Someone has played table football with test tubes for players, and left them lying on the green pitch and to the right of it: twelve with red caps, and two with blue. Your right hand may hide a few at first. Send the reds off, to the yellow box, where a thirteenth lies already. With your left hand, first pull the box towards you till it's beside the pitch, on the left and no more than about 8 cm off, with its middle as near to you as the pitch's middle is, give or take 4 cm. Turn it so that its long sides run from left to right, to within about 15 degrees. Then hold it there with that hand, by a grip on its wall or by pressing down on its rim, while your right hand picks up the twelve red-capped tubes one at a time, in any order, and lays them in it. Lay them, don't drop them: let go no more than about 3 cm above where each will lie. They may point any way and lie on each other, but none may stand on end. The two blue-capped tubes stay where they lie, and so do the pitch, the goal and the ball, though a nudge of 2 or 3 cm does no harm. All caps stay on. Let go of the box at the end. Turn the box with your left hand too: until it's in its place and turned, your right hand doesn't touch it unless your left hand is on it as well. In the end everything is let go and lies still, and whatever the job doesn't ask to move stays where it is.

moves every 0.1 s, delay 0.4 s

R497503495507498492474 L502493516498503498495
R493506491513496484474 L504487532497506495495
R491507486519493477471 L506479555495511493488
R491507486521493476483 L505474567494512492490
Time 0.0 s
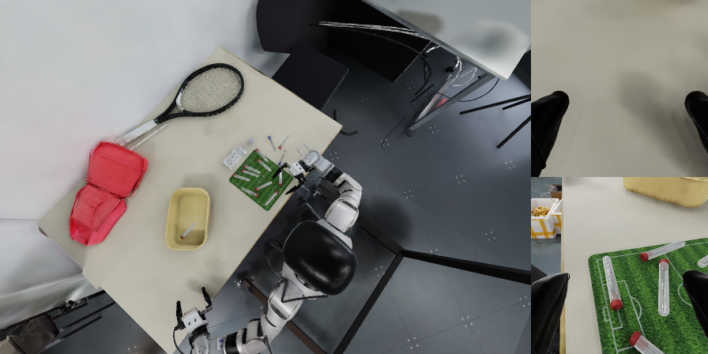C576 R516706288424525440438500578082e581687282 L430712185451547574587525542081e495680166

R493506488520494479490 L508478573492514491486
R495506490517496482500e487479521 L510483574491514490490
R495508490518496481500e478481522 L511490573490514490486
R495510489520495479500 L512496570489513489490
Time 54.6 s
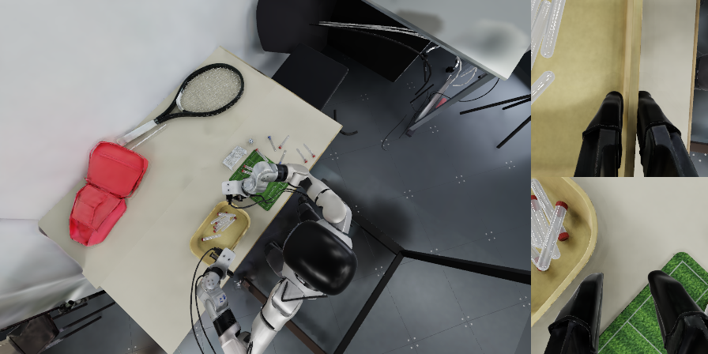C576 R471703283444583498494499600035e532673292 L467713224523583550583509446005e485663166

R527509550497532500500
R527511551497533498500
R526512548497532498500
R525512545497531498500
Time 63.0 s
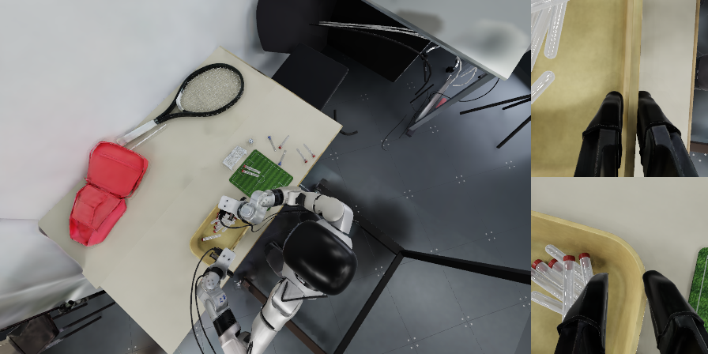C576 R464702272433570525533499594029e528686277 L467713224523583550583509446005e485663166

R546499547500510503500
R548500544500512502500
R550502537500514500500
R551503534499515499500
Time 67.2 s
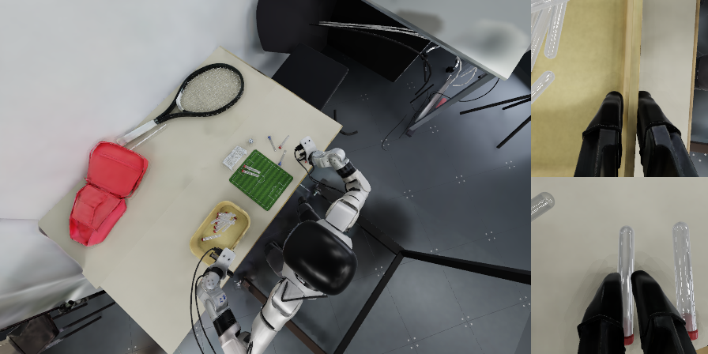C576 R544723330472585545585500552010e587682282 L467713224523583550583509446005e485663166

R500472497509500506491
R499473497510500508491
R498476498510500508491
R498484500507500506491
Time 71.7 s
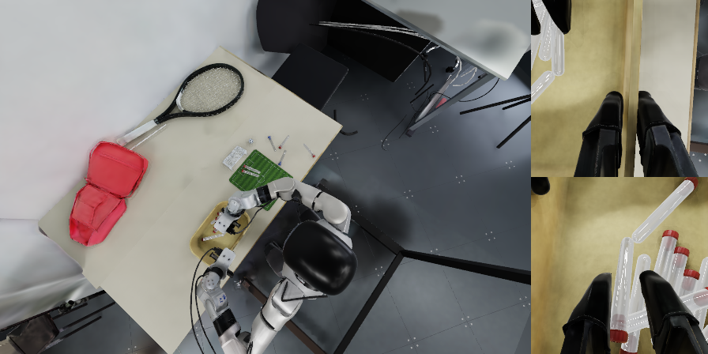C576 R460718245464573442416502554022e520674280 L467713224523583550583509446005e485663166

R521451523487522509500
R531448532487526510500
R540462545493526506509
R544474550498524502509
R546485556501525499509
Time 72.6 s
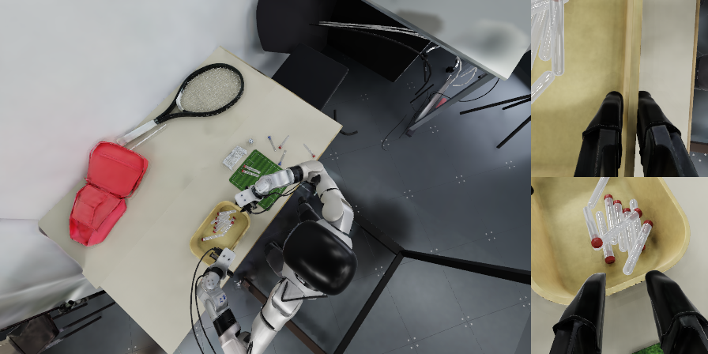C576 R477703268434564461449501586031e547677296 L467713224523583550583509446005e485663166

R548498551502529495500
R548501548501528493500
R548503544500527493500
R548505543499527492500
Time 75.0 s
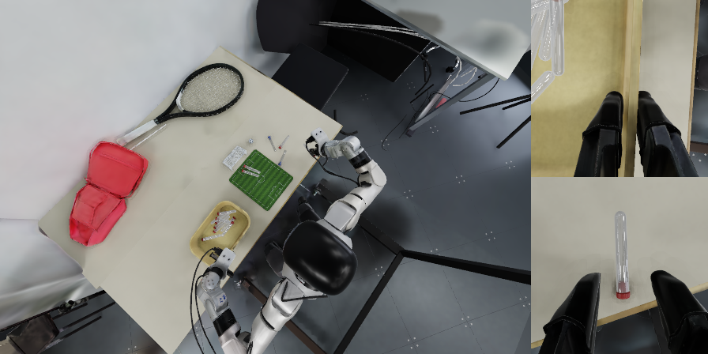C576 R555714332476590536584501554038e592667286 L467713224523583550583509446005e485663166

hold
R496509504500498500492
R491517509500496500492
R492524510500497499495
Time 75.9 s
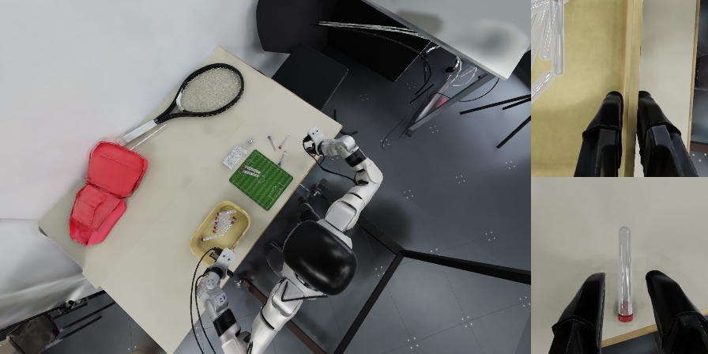C576 R552718335474590536582502557031e589668288 L467713224523583550583509446005e485663166

R499503499500500500474
R499502499500500500478
R499501499499499500491
R499501498499499500491
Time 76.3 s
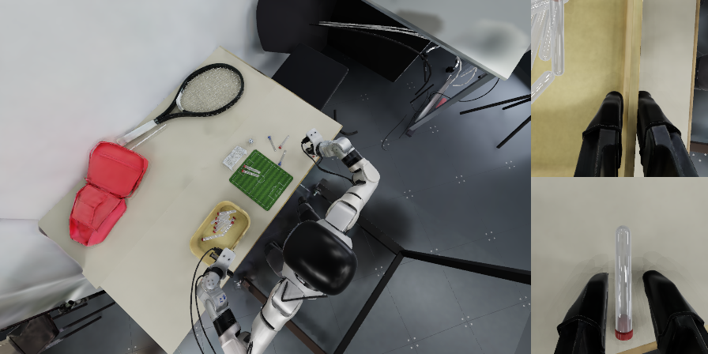C576 R553722336475590535583501556025e588669289 L467713224523583550583509446005e485663166

R500496498499500500491
R501490497
R502480496
R500472497
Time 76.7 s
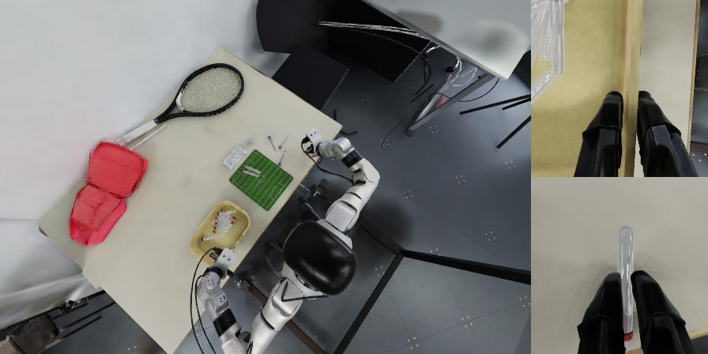C576 R552723336475590536582501557010e588669289 L467713224523583550583509446005e485663166

R499473497
R498477497
R498485498
R498491499
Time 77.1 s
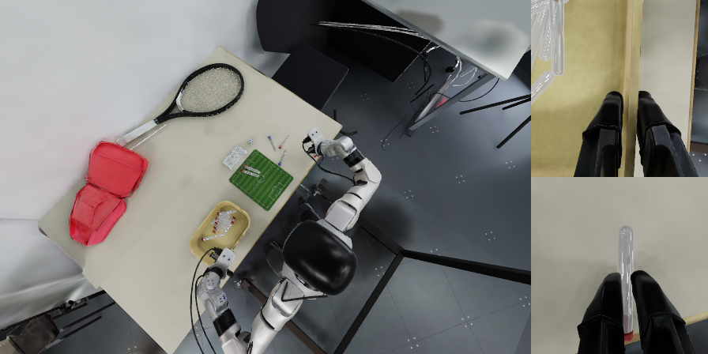C576 R554719335476591535583500556010e589668288 L467713224523583550583509446005e485663166

R498496500
R498497500
R498498500
R498498500
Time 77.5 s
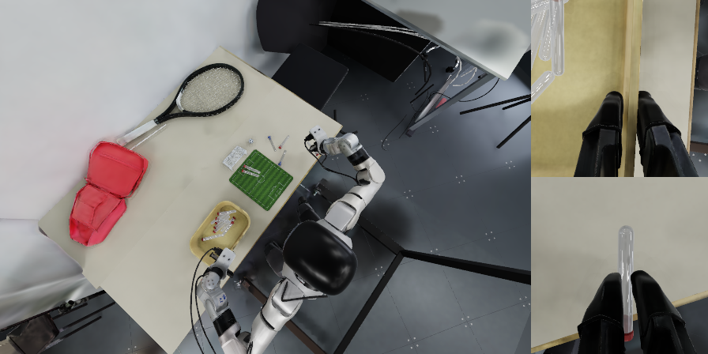C576 R554713334476590535583501556010e590665288 L467713224523583550583509446005e485663166

R499498500
hold
hold
hold
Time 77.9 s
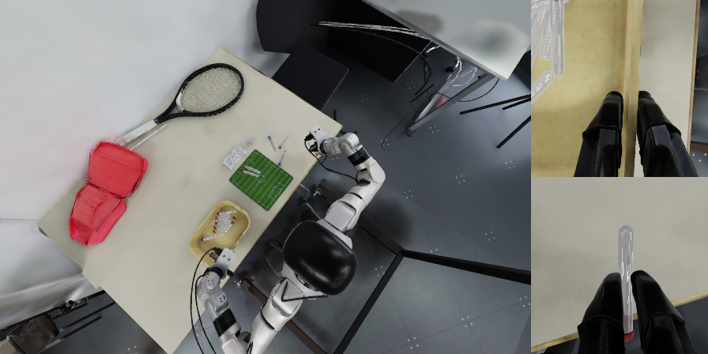C576 R554712334475590535583501556010e590665288 L467713224523583550583509446005e485663166

hold
R483497492503490502491
R466493484505481504491
R446489477507471506491
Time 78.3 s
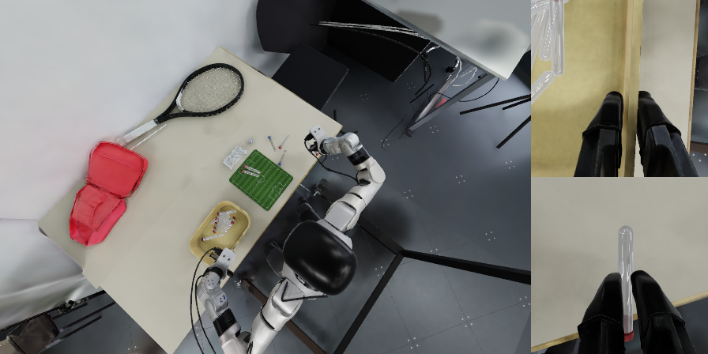C576 R554712334475590535583501556010e590665288 L467713224523583550583509446005e485663166

R435488472507465507491
R430487469507462508491
R431489467505462509491
R434490464504463510491
R436491462503463510491
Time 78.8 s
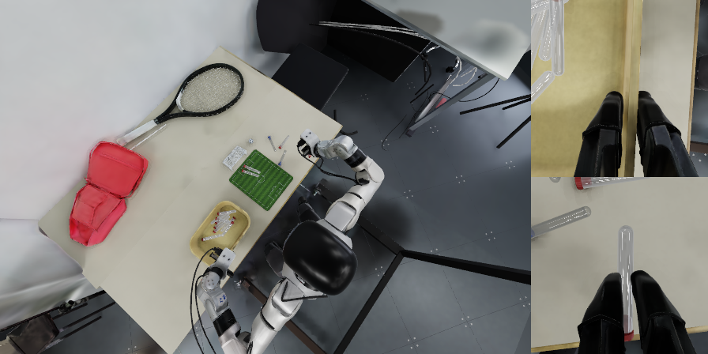C576 R540708328461586532566502575010e588665290 L467713224523583550583509446005e485663166

R440492456501464510491
R442494453500465509491
R447496447499466508491
R450494445499467508491
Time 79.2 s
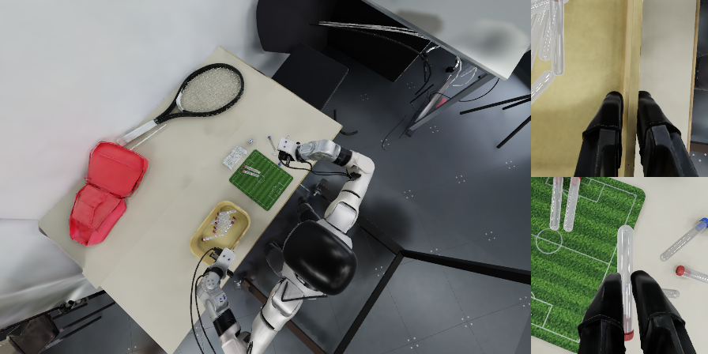C576 R513701317437577514524501597010e580663296 L467713224523583550583509446005e485663166

R456496440498466507491
R459496436498464506491
R465499432499462504491
R470501430499461503491
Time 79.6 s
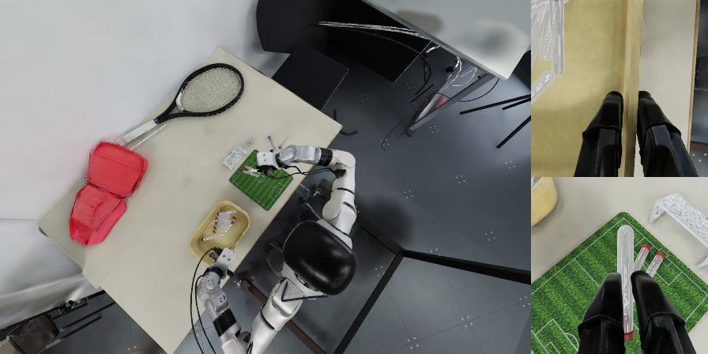C576 R491696300427566484480501598010e565667301 L467713224523583550583509446005e485663166

R476508431502463500491
R479513433505464498491
R483527444512469495491
R486538456517474493491
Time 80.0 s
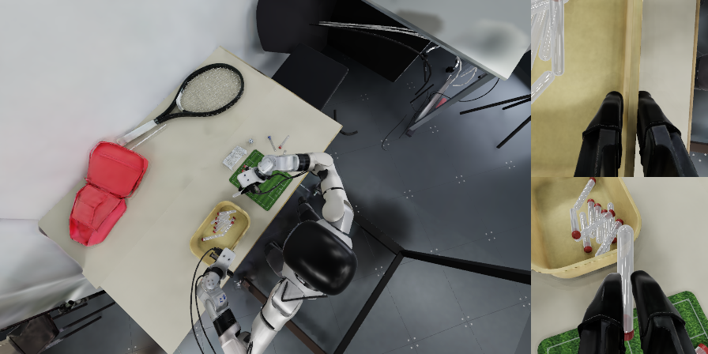C576 R476693276437559449439502579010e548669300 L467713224523583550583509446005e485663166

R490548473523481491491
R492551484526485492491
R495543496523491494491
R496533500519494496491
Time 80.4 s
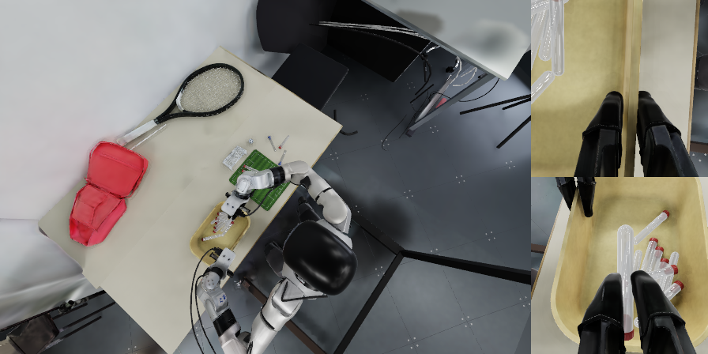C576 R468699253465563431412502547010e529669292 L467713224523583550583509446005e485663166

R497519504513496499514
R497509502508497501514
R498502501504497501511
R498500498503497501500
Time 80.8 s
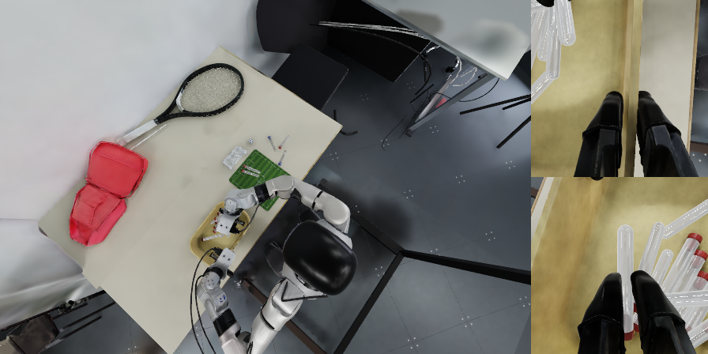C576 R466715246483581444406503533010e518669280 L467713224523583550583509446005e485663166

R498499497502497501500
R499498497502497502500
R499498497502497502500
R499498497502498501500
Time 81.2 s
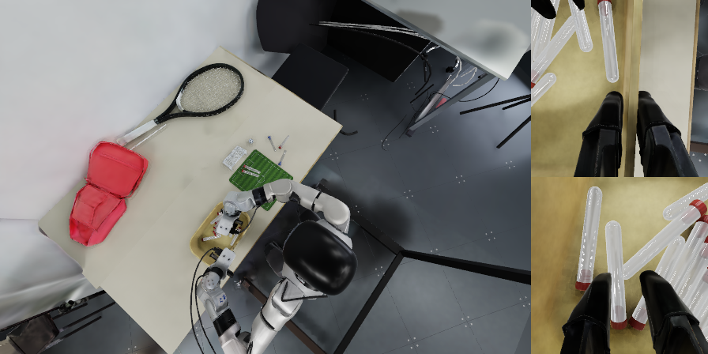C576 R466719247485585449405503532023e516669277 L467713224523583550583509446005e485663166

R498499499
hold
hold
hold
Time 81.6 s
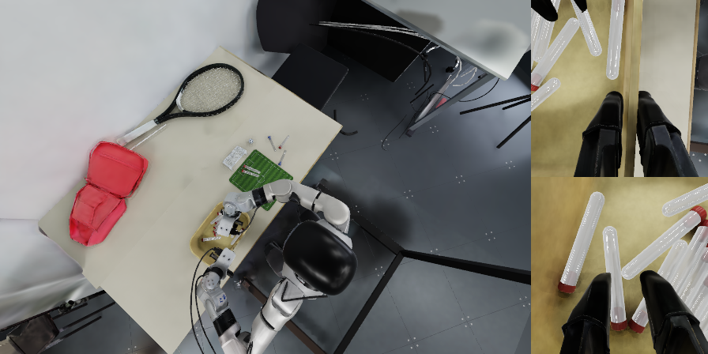C576 R466719246486585450405502530023e516669277 L467713224523583550583509446005e485663166

hold
hold
R500487504495509502500
R500474508491519504500
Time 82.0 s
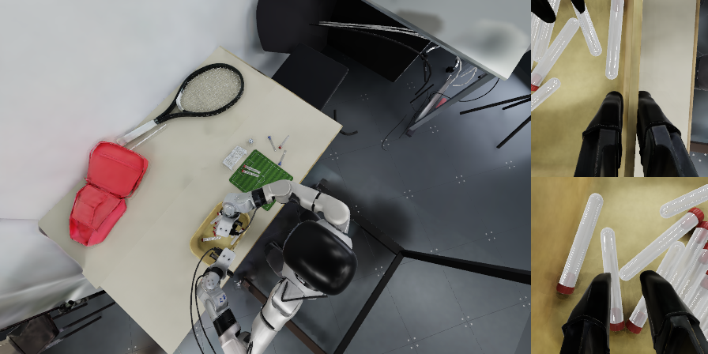C576 R465719246485586450405501530023e516669276 L467713224523583550583509446005e485663166

R499463516486530506500
R497460520485535507500
R493464536487540508505
R490468545490541508505
R489478557493543507506
R489485564496543505500
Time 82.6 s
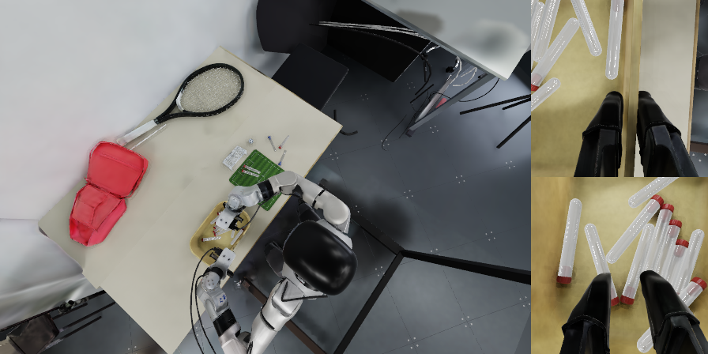C576 R465711253467580450416499554023e522670285 L467713224523583550583509446005e485663166

R493492567498544504505
R496494567499544503500
R502498562498544502505
R506498562499545501500
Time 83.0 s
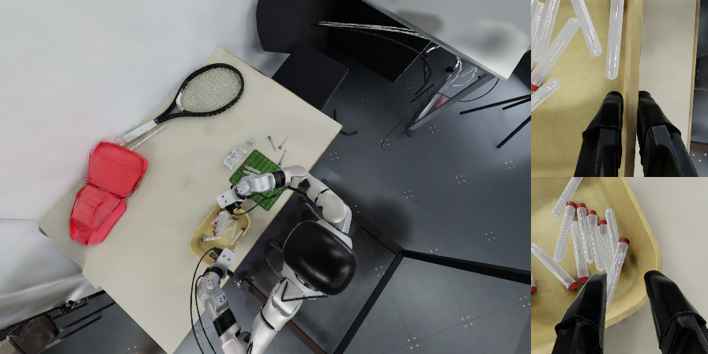C576 R462703270439572468454500589029e529674290 L467713224523583550583509446005e485663166

R514501559499545500500
R519502560500546499500
R528506558500546498500
R532507554500546498500
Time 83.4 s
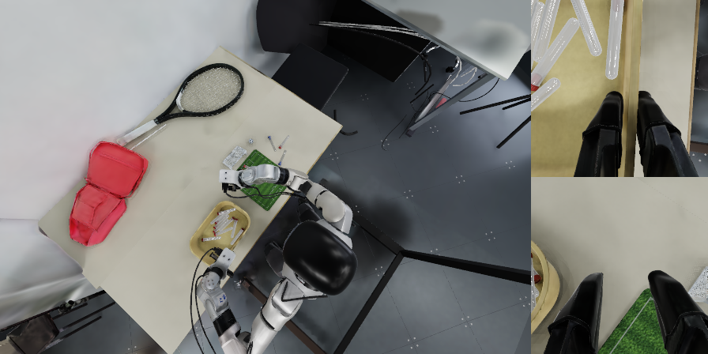C576 R460702290428570500499500600034e530679288 L467713224523583550583509446005e485663166

R540509551499546497505
R545508548499545497505
R551509543498545497500
R554508539497544497500
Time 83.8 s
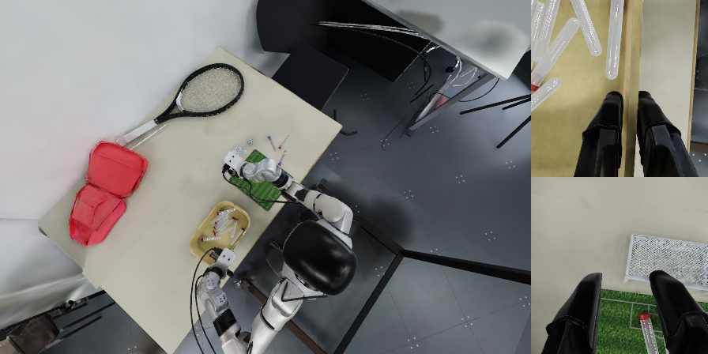C576 R466703310441571539556502582035e526683280 L467713224523583550583509446005e485663166

R556507533497544498500
R558507531497544499500
R559508525497544500500
R560506524498544500500
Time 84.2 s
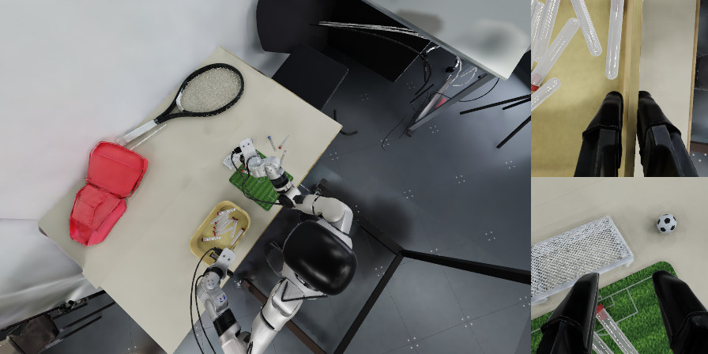C576 R483707326473575560592501540040e524685275 L467713224523583550583509446005e485663166

R555504523499540500500
R549503522499536500500
R535501517499527500500
R524500514500519500500
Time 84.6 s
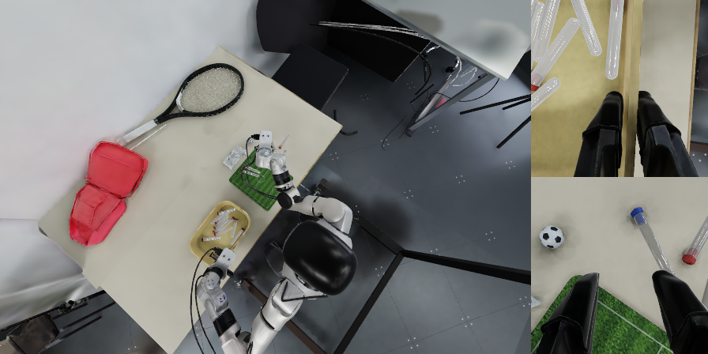C576 R504712335508580560599500486040e524684274 L467713224523583550583509446005e485663166

R512498509502509499500
R505495506503503499500e497495501
R501493505504500499500e496496499
R500493504503499499500
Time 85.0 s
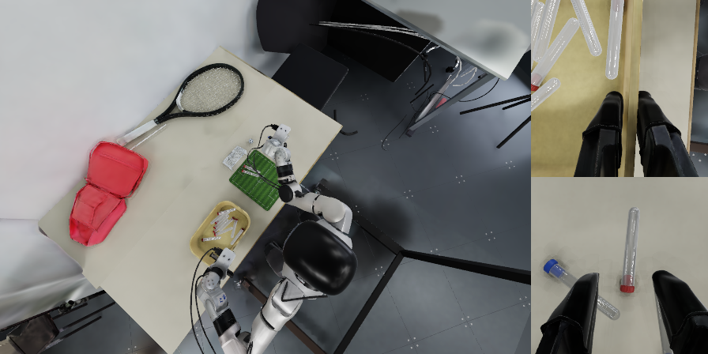C576 R519714341529582549586499449040e525683279 L467713224523583550583509446005e485663166

R500493504503499498500
R499492504504499498500
R499493504503499499500
R500495503
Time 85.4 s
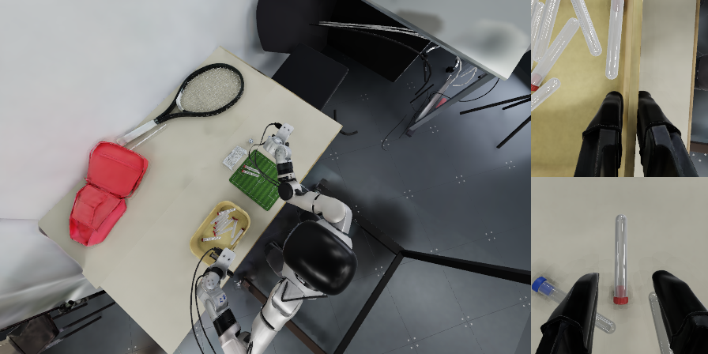C576 R522716342533583545581499442040e524681280 L467713224523583550583509446005e485663166

R500498501
R500498501
hold
hold
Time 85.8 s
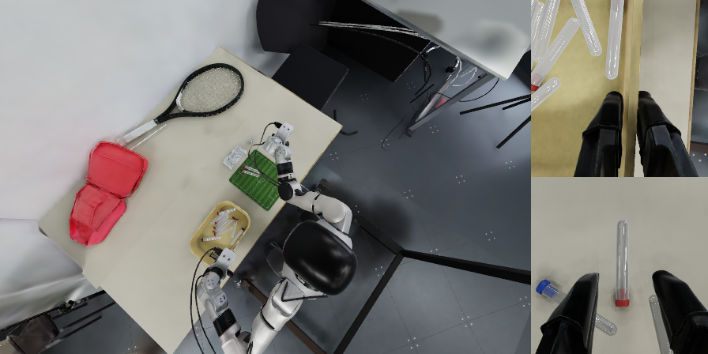C576 R522714343534582547582499442040e524681280 L467713224523583550583509446005e485663166

hold
hold
R504509505496502503490
R508517510491503506490
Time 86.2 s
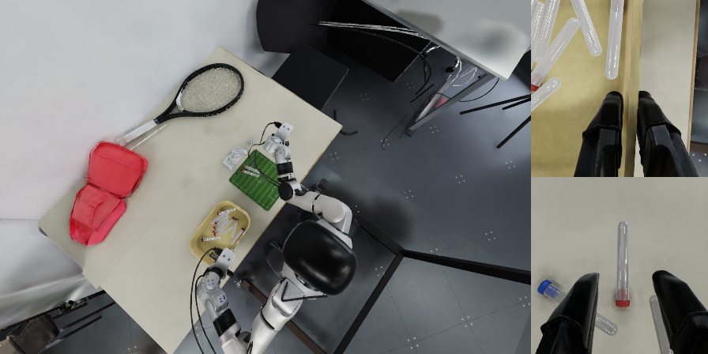C576 R522714343534582547582499443040e524681280 L467713224523583550583509446005e485663166

R506525508489503508494
R500529502488500508500
R497523499492499507500
R498516499494500505500
R497510498497500503491
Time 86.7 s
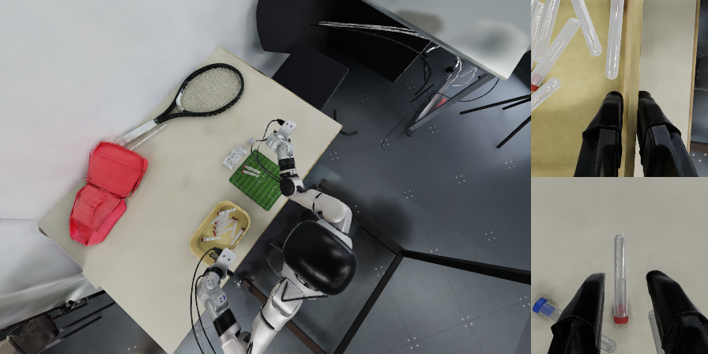C576 R525716346533584542580499440031e526679284 L467713224523583550583509446005e485663166

R499507498498500502491
R498504498499500502474
R498504497498500502478
R499504497498500501491
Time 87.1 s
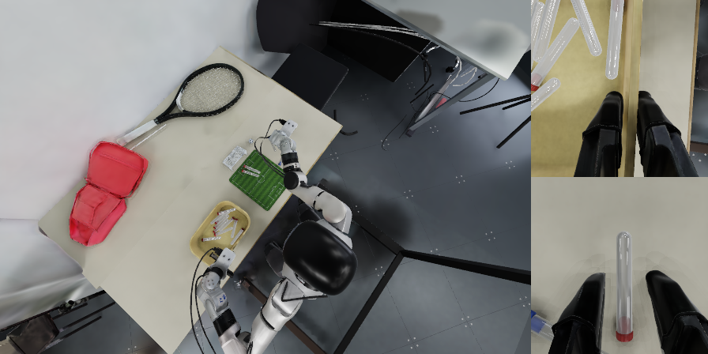C576 R525722347528589536580499440029e529678288 L467713224523583550583509446005e485663166

R499503497498500501491
R498498496500500500491
R498492496501500499491
R498481496505500496491
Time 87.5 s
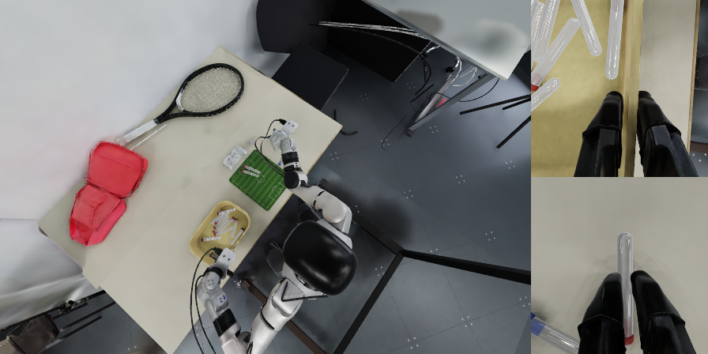C576 R525722347527589535580499440010e529678288 L467713224523583550583509446005e485663166

R499473498509501493491
R499471500512501492491
R502474502512501492491
R502482503508500495491e491498491
R503490502504500496491e494497495
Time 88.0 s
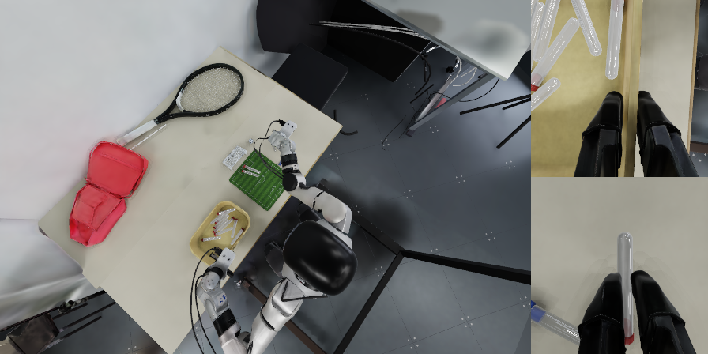C576 R524720345528589537580499440010e527678286 L467713224523583550583509446005e485663166

R502496501
R502498501
R500498501
R500498501
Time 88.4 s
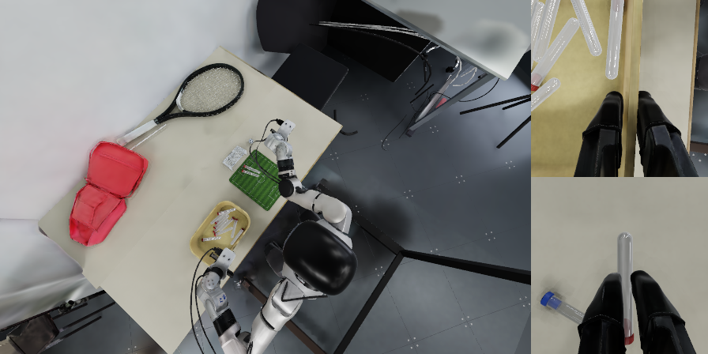C576 R524713345534582545580500440010e524679282 L467713224523583550583509446005e485663166

R500498500
R499498500
R499498501
R500498501
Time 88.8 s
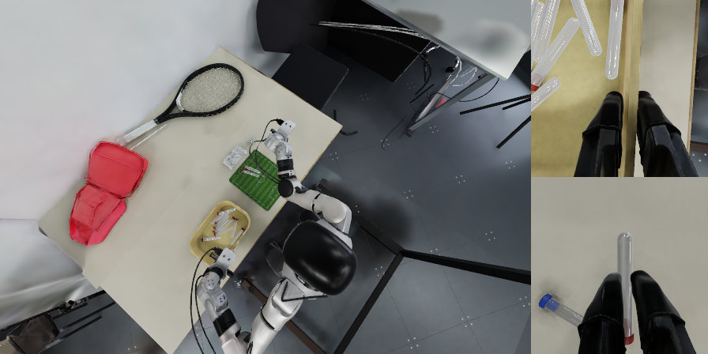C576 R524712345535582546580499440010e524678282 L467713224523583550583509446005e485663166

hold
hold
hold
R488496490501490500491
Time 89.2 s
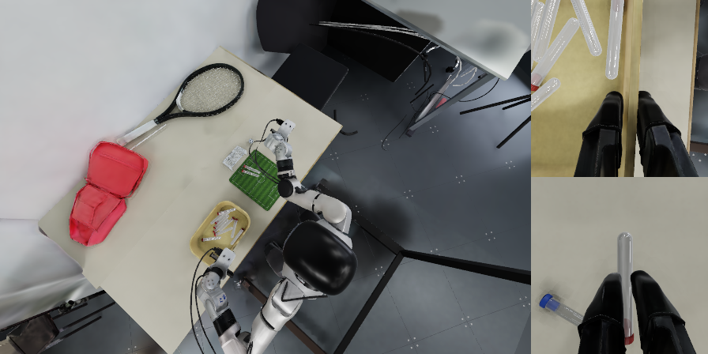C576 R524712345536581546580499440010e523679281 L467713224523583550583509446005e485663166

R475493480503480499491
R460489469504467499491
R453485466505461499491
R447483462506457500491
R445483459507456500491
R443482454507455501491
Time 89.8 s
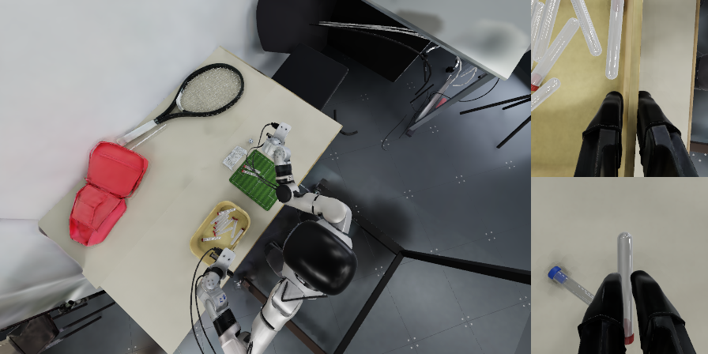C576 R518711340529580552589498454010e522680277 L467713224523583550583509446005e485663166

R442482449506455502491
R443483443505455502491
R445485437505454503491
R449488432503454503491
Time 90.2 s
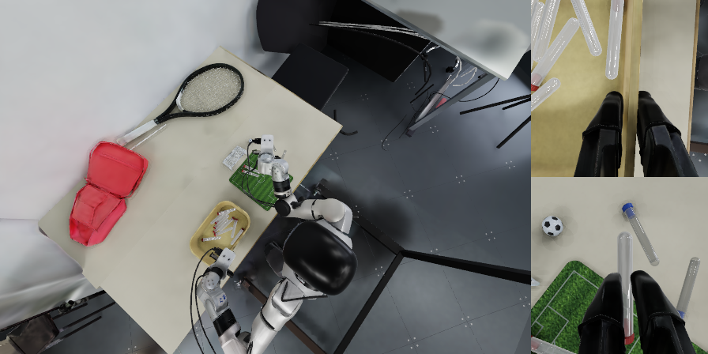C576 R501706327500576565600499502010e521685267 L467713224523583550583509446005e485663166

R450490427500452503491
R456495423497452501491
R463499423496453498491
R468503422495454496491
